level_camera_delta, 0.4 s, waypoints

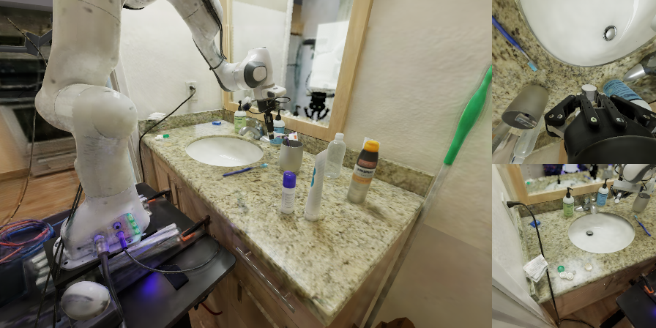R 116 299 887, 21 98 2, 3 -3 100, 22. Camera 383, 1 45 89, 100 -1 0

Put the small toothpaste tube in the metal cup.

R501394477519521543478
